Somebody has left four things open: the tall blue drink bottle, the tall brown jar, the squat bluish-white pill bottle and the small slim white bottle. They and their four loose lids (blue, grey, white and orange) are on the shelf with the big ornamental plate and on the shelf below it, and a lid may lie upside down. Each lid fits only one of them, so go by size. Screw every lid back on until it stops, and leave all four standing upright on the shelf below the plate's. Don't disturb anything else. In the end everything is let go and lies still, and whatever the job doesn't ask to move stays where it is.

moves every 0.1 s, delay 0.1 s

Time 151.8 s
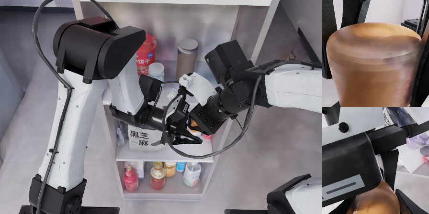C550 R524629350464587532566500576038 L533640346593510465465499406034

L500497500
L500497500
L500497500
L500496500
L500496500
L500496499
L500496499
R500500500501499500519 L500496499
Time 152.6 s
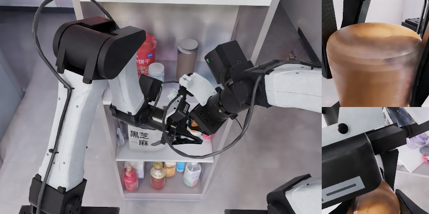C550 R524630350464588532566499575038 L533640346593511465465499406034

R499500501503500499519 L500497500
R498500500502499500512 L500497499501502497490
R495500495500497502500 L500495497503503495490
R501494485498497504500 L500495497504504494490
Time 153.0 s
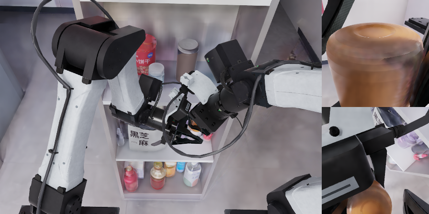C550 R526629353469588537568493573055 L533641348594513467468495405034

R509487478498496504500 L499497495502504496490
R526477472500502505500 L499498495501503496490
R539471472503508506500 L500497498503502496490
R545472483505514507500 L499500498
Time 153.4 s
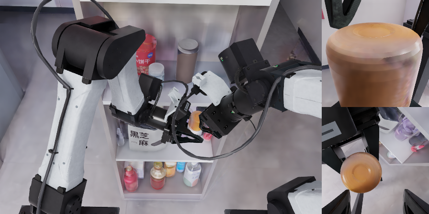C550 R538623347474588540575493565055 L533639347593510466465501406034

R544476494506517508500 L498504497497501501490
R535483504504514508500 L499500508498497501490
R524486508504510509500 L501494520501493500490
R511486510504504509500 L501490537498485501490
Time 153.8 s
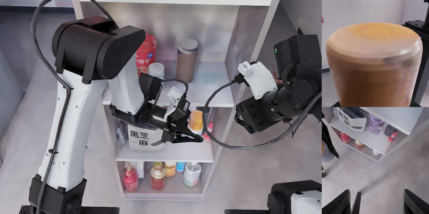C550 R556617348485584552591491541055 L534637348594509466465504406034

R504485511505501508500 L501489550494478504490
R494485510505496507500 L503496562487468506490
R489487507505494507500 L507501572486460505490
R486488505505492507500 L511509575486454504490
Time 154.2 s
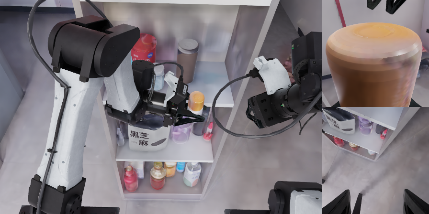C550 R561617350488584553594492534055 L534631363599507487486510401034

R486488504505492506500 L513515577486450503490
R486488504504492506500 L514518575490447501490
R486489504504492506500 L515519570493447500490
R487490503504493506500 L513521567495447500490
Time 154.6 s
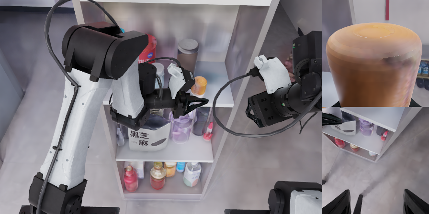C550 R560615350486583554593493536055 L539636381595511528528501404034

R489494502502495505500 L508521568497446499490
R492496501501496504500 L504519567499445499490
R495497501501498502500 L500518566500444498490
R497498500 L496518561500446498490
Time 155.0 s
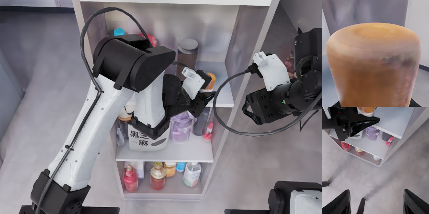C550 R557614351480581555592496540055 L545644396575514565566501425034

L492518557501448498490
L488520548501454498490
L485521539501460498490
L484521527501470498490
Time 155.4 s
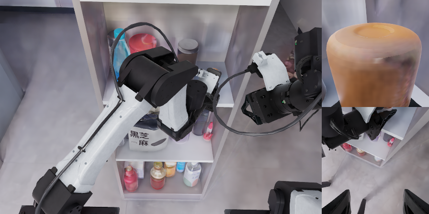C550 R557614351480581555592496540055 L547651410544514589589502455034

L484520517501479498490
L486513510501485498490
L490507506501489498490
L492505505501491499490
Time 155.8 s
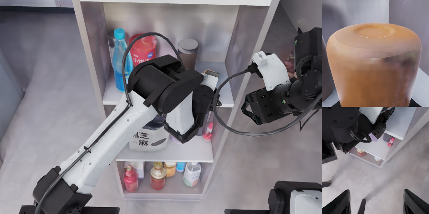C550 R557614351480581555592496540055 L544655413533513593594502466034

L493505504501493499490
L494505503501494499490
L494505503500494499490
L495505502500494499531
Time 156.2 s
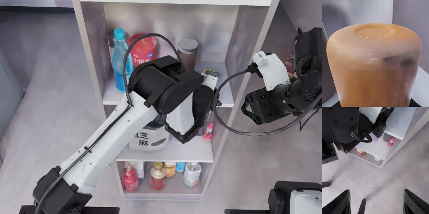C550 R557614351480581555592496540055 L544655414531512594595502469034

L496505501500496500531
L496504501500497500519
L498502500
L499502500
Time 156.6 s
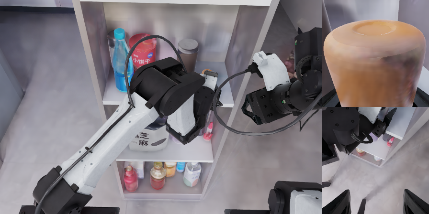C550 R557614351480581555592496539055 L543656414527511596596501473064

L499502500
L500502500
L500502499
L500502499
L500502499
L500502499
L500502499
L500502499
L500502499
L500502499
L500502499
L500502499
L500502500
L500502499
hold
L500502500
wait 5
L496500489
L492498477
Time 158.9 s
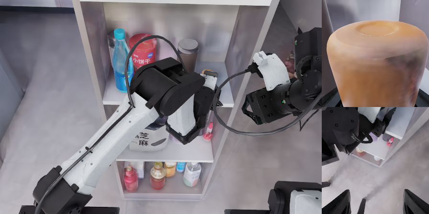C550 R557614351480581555592496539055 L542655414527511596596501473064

L486494459497501501500
L483489448495500503500
L482476445491500503500
L484455451490499500500
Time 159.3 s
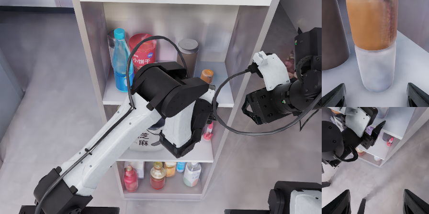C550 R557614351480581555592496539055 L538660396529522593595506469064

L488440463494497496500
L493430473499496491500
L496440481501495491500
L494453486501495493500
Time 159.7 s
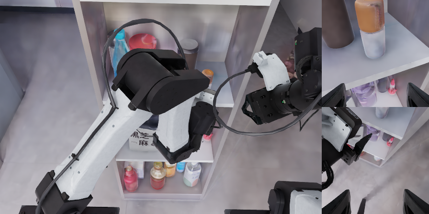C550 R557614351480581555592496539055 L534650383528533590595507469064

L496462494503496493500
L497468499504496493500
L499470503504497493500
L500471503504498494500
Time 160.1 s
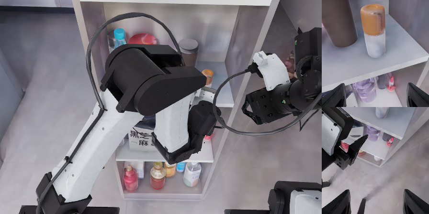C550 R557614351480581555592496539055 L533648381526534591595505471064

L500471503504498494500
L500471502504498494500
L501474503504498495500
L501481502503499496500
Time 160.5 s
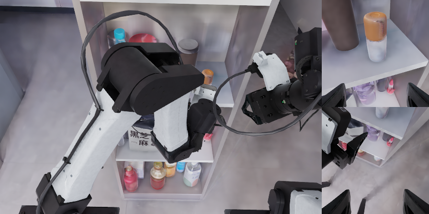C550 R557614351480581555592496539055 L533643382526530592596503472064

L501491501
L500496500
L501498500
L501498500
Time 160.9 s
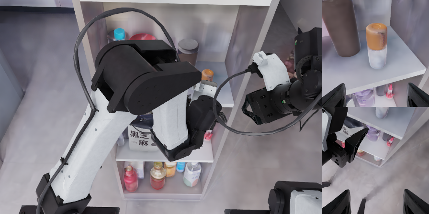C550 R557614351480581555592496539055 L533641382526529592596502473064

L501498500
L501498500
hold
hold
hold
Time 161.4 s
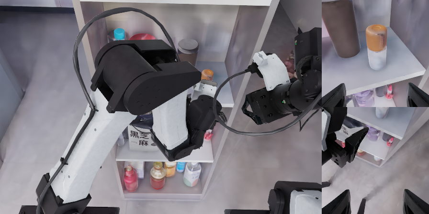C550 R557614351480581555592496539055 L533641382526529592596502472064

hold
hold
hold
hold
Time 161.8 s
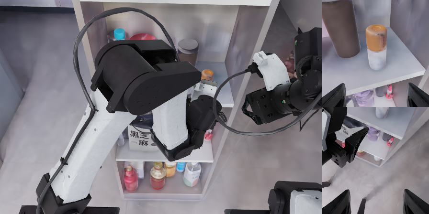C550 R557614351480581555592496539055 L533641382526529592596502472064

hold
hold
hold
hold
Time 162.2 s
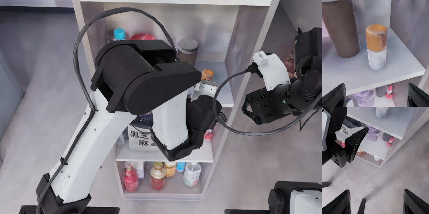C550 R557614351480581555592496539055 L533641382526529592596502472064

hold
hold
hold
